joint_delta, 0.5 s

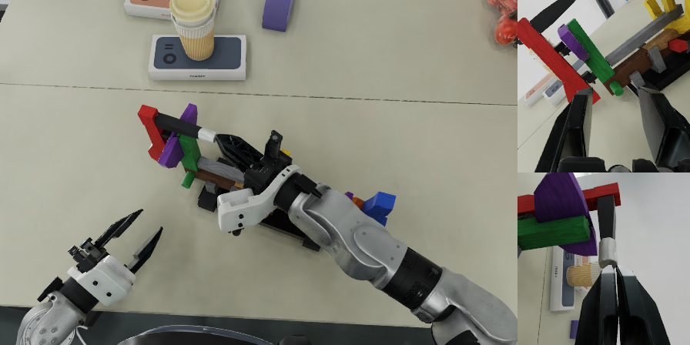R joints -51 -41 55 -15 -20 10 4, 325 68 181, 53 84 -9, 20 -3 98, 0. L joints 33 30 10 -27 2 -25 -21, 219 158 112, 87 -48 -8, -45 -71 -54, 32. Camera 62 -18 683, 41 6 -91, 14 -99 0

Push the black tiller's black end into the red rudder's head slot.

R494512507508497507503500 L500500500500500500500501
